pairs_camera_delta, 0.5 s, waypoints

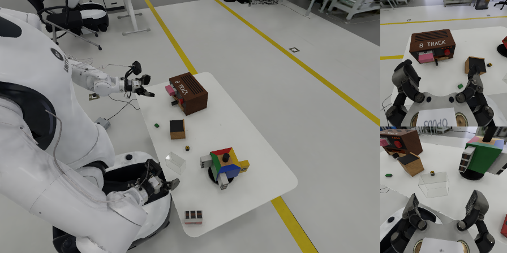R -89 202 824, 66 -41 63, 73 54 -42, 120. L -200 -213 991, 91 -4 40, 29 75 -59, 120. Camera 865, 0 -62 -78

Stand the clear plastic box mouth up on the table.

R: position x=-12 y=+8 z=+33 rotation rx=+0.6 ry=-3.2 rz=-5.1 | L: position x=+0 y=+0 z=+0
